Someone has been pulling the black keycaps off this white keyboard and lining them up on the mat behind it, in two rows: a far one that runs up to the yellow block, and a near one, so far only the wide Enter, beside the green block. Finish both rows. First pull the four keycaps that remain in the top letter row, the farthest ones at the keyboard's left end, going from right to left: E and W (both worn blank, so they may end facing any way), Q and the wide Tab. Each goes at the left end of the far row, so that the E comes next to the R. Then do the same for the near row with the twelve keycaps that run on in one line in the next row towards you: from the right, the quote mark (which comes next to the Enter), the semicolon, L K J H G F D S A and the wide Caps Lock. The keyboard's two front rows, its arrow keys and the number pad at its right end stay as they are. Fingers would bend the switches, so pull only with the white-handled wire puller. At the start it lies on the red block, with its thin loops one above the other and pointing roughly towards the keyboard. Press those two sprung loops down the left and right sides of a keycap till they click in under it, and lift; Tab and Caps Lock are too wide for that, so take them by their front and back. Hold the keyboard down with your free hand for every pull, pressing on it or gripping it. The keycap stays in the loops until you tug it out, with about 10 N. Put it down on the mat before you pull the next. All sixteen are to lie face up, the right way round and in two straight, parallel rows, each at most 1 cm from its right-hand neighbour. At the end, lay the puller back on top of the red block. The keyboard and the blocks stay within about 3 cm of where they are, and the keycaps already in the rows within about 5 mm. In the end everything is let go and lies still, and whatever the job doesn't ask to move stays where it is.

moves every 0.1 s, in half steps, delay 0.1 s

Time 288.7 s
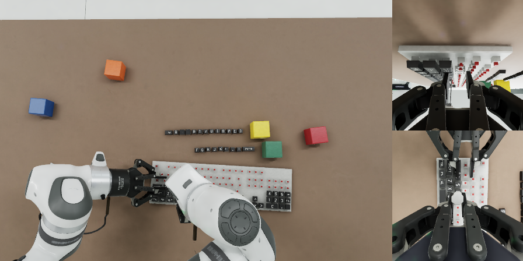C584 R487693226466594502506500600015e587584150 L476710230581558495506500600028e407584154

L497482471
L497482471
L496482473
L496484480
L494484489
L497488497
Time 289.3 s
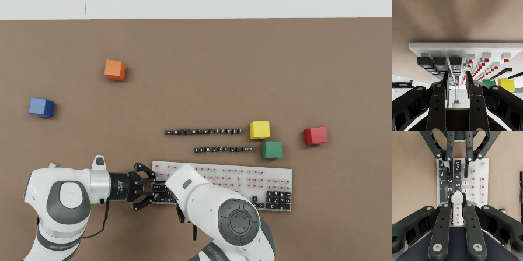C584 R487693226466594502506500600015e587584150 L476708226582557494508500600028e407584151

L498494501
hold
L501504504
L501504504
L501504504
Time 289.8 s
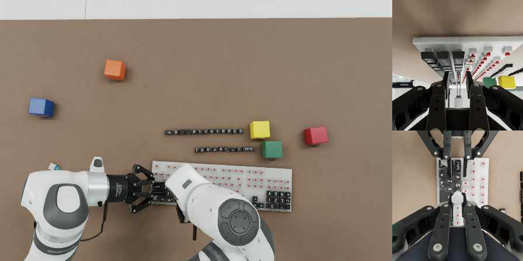C584 R487693226466594502506500600015e587584150 L475707226582558494508499600028e406583149

L501504504
L501504504
L501504504
L501504504
L501504504
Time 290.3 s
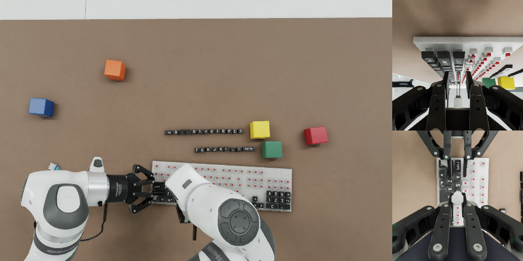C584 R487693226466594502506500600015e587584150 L475707226581558494507500600028e406583149

R502508499 L501512504
R502516499 L501516504
R503524500 L501518504
R504530499 L499518506
R507532499 L501514507
R507530499 L500514510
R506524501 L500514510
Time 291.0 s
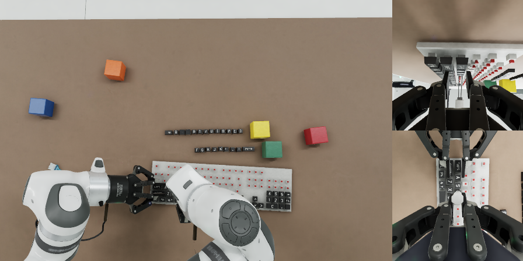C584 R487695226465594502506500600015e586584150 L475709225581558493507502600028e406584150

R503512500 L500516510
R503506500 L500518510
R503502500 L500516513507500499500
R501496502 L500514513507500499500
R501496502 L500514513507500499500
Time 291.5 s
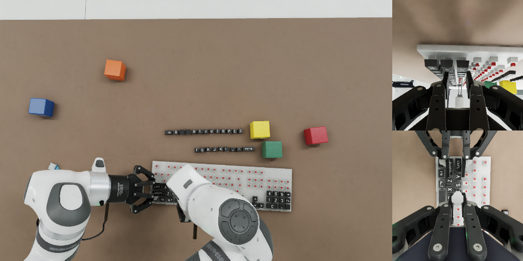C584 R487696226465594502507500600015e586584151 L475710225581558493507503600028e407584151

R501496502 L500514513507500499500
R501496502 L500514513507500499500
R501496502 L500514513507500499500
R501496502 L499514511
R501496502 L499514508
R501496502 L499514508
R501496502 L498514507
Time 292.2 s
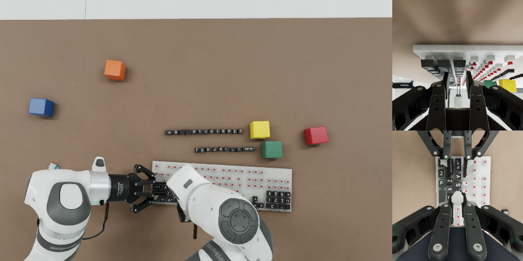C584 R487696226465594502507500600015e586584151 L476710226582557494508500600028e407584152

L498514504
L498514504
L498514504
L498514504
L498514504
L497514503
L497514503
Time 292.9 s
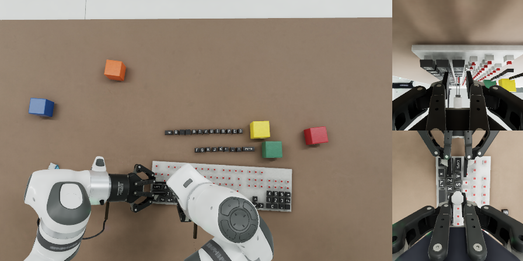C584 R487696226466594502506501600015e586584151 L476710226582557494508500600028e407584152

L497514503
L497514503
R500478500 L497514503
R500456500 L497514503
R502444499 L497514503
R502434499 L497514503
R503438495 L497514503
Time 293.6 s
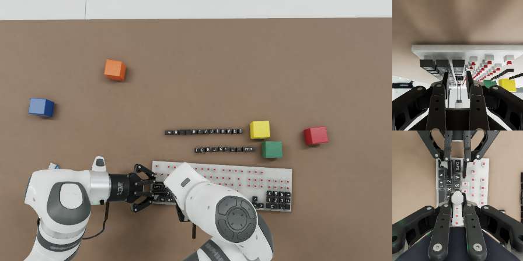C584 R486691227466594502505500600015e586584150 L476710226582557494508500600028e407584152

R508450491 L497514503
R510472490 L497492503
R510486490 L497470503
R510496490 L508454504501498502514
R508498491 L518438500501498502514
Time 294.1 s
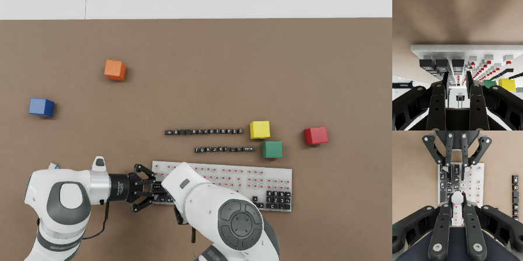C584 R486685227465594502505500600015e588583148 L476710226582557494508500600028e407584152

R508498491 L517442496498498501513
R508498491 L527446489
R508498491 L532454482
R506498492 L535460482
R506498492 L531464485
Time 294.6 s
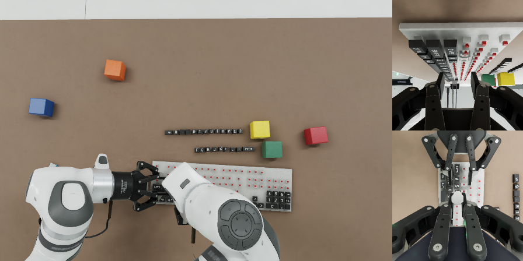C584 R486685226466594502506500600015e589583148 L481705227582557494508499600042e407584150

R505500493 L527466489
R503500495 L524468491
L522470492
L522472492
L525474493
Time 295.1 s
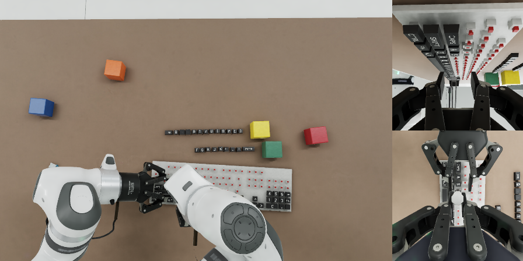C584 R487685226466594502507500600015e589583147 L485704227582557493509499600042e408583149

L519474492
L513474494
L509476495
L505476496
L505476496
